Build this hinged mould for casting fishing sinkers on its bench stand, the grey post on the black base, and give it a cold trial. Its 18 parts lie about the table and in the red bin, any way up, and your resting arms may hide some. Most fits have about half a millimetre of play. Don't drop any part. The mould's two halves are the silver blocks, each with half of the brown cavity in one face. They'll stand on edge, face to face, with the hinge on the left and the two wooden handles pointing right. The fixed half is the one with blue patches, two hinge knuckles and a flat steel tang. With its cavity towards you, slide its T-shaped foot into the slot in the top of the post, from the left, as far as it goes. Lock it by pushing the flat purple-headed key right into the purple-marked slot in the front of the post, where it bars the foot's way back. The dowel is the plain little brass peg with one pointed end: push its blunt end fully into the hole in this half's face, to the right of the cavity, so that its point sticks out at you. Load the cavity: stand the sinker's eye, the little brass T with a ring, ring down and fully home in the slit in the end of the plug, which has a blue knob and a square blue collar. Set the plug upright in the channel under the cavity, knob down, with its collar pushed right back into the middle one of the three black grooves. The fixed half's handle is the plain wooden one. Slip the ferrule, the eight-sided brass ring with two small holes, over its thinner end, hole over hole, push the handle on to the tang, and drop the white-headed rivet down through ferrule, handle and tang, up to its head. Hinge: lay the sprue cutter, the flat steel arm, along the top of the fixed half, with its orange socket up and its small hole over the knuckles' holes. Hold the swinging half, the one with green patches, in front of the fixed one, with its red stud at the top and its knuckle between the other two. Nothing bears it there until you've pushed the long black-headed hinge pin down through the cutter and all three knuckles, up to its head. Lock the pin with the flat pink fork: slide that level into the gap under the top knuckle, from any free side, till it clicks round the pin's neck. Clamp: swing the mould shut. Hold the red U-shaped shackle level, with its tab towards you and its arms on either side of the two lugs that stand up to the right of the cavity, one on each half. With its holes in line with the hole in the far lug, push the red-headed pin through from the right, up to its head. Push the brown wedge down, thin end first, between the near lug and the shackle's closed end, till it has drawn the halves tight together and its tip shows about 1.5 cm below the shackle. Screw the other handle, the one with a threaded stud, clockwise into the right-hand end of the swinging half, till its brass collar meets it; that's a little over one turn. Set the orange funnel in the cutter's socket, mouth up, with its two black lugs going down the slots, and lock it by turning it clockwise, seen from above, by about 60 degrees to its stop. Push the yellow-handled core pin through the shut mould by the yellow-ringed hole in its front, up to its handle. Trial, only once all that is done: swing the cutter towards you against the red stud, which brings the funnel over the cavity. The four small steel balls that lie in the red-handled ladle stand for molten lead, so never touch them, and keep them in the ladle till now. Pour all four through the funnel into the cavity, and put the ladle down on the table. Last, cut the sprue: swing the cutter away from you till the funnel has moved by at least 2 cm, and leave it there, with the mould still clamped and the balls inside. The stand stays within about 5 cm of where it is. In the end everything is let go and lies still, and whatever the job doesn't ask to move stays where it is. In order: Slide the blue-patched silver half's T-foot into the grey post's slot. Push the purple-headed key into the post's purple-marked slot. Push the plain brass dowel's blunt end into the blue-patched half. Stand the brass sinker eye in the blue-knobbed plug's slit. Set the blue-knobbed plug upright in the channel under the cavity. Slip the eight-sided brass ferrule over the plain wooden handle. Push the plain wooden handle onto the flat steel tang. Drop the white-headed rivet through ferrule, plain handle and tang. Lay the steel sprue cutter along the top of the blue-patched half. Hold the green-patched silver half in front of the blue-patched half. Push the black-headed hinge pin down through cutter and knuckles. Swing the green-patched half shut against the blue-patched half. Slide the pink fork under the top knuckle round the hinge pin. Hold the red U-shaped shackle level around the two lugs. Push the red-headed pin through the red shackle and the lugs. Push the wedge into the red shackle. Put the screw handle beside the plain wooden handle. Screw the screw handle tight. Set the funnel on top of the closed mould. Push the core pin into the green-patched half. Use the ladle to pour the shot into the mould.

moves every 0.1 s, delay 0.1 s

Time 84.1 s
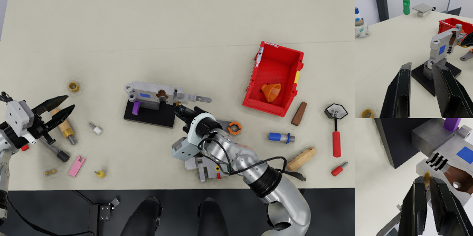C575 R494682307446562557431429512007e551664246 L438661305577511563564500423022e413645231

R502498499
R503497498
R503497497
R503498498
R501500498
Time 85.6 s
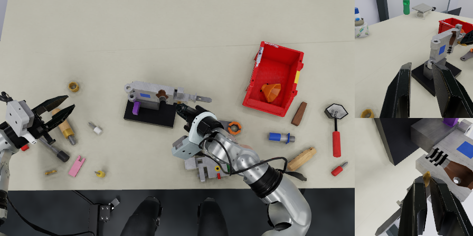C575 R495681308447561559431428513007e551664246 L438661305577511563564500423022e413645231

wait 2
R501500503
R501500505499500500494
R501500505
R501500504
R501500503
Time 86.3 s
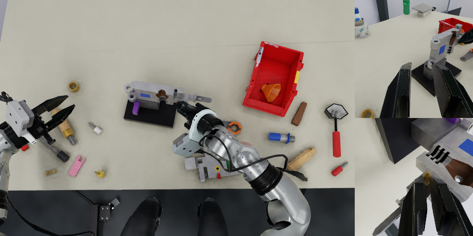C575 R495681309447561559431429512007e551664247 L438661305577511563564500423022e413645231

R501500503
hold
hold
hold
hold
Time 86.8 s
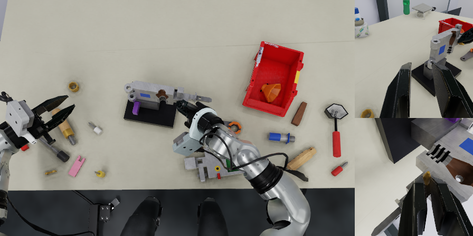C575 R495681310447562558431429512007e551663248 L438661305577511563564500423022e413645231

R501500500
R501500499500500500494
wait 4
R500500499500500500514
R500500500500500500508
R500500500500500500505
hold
R499502498
R497502495
R498502496
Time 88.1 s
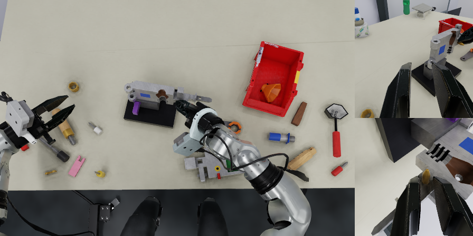C575 R496681310447561559431429512015e551663247 L438661305577511563564500423022e413645231

R497502496
R498502498
R498502498
R498503498
R498503498
R499502498
R499502498
R499502498
